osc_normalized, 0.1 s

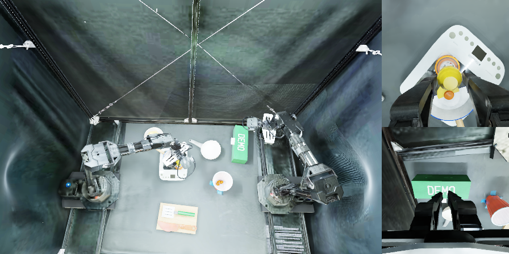R 256 -366 211, 1 10 -99, -99 11 0, 7. L 141 56 95, -21 -18 -96, -69 72 2, 32. Camera -206 16 1263, 43 -2 -90, 2 -100 3

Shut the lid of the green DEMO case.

[0.000, 0.000, 0.000, 0.000, 0.000, 0.000, 0.64, 0.000, -0.001, 0.003, 0.000, 0.000, 0.000, 1.00]
